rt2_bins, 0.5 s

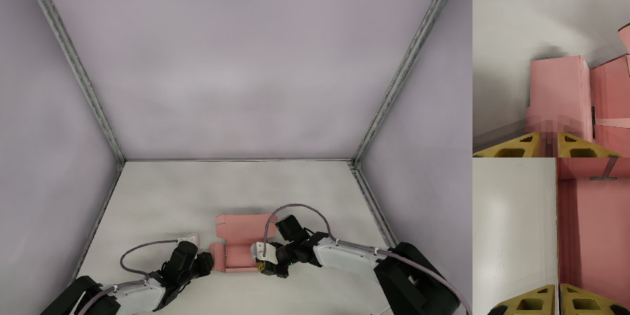R 221 -48 48, -2 65 -76, 100 1 -2, 1. L 257 129 27, 58 -44 -69, 1 -84 54, 9. Camera -73 42 861, 70 -2 -71, -1 -100 1

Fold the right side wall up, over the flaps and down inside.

0 128 128 128 128 128 127 255 128 128 128 128 128 128 234
